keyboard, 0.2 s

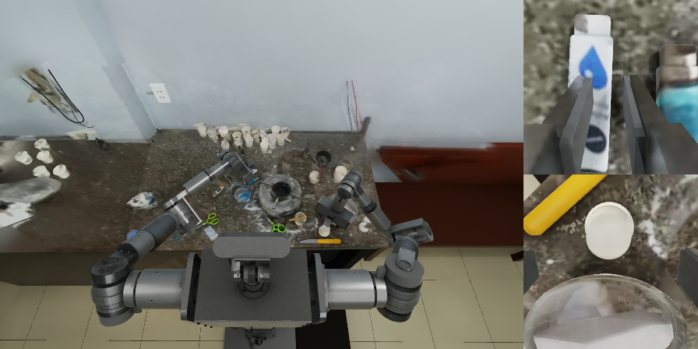R 296 1194 464, 0 100 -1, -79 0 61, 68. L -69 1289 789, 35 91 25, 57 1 -82, 14. Camera 1315, -1 86 52, 100 1 0

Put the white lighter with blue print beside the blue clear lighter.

L> r12 z22
